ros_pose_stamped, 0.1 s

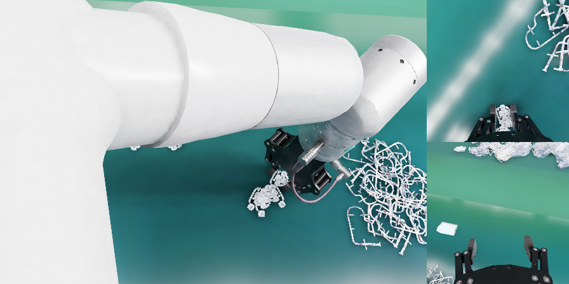R 461 -326 145, 79 19 -58, 25 -97 3, 71. L 359 -52 11, 0 0 -100, -75 -66 0, 20. Camera 144 209 703, 34 -23 -91, -8 -97 21
right_pose: {position: {x: 0.4614, y: -0.3258, z: 0.1446}, orientation: {x: -0.881, y: -0.120, z: -0.456, w: 0.047}}
right_gripper: {position: 0.0706}
left_pose: {position: {x: 0.3586, y: -0.0521, z: 0.0112}, orientation: {x: 0.910, y: -0.414, z: 0.000, w: 0.000}}
left_gripper: {position: 0.0204}

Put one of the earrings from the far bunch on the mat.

left_pose: {position: {x: 0.3589, y: -0.0521, z: 0.0229}, orientation: {x: 0.911, y: -0.413, z: 0.000, w: 0.000}}
left_gripper: {position: 0.0139}
